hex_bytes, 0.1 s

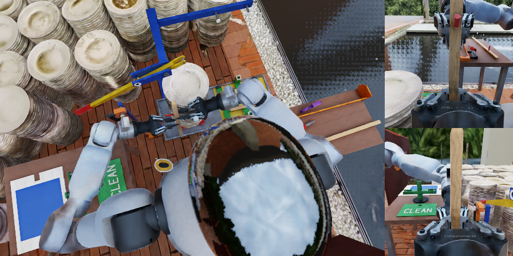R -61 813 242, -93 28 -23, -24 0 97, 18. L -69 900 240, 91 34 23, 25 -1 -97, 18. Camera 1474, 0 97 23, 100 0 0

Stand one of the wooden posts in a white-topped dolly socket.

80D8007FC800800800FFF8057FA800800800800FFF
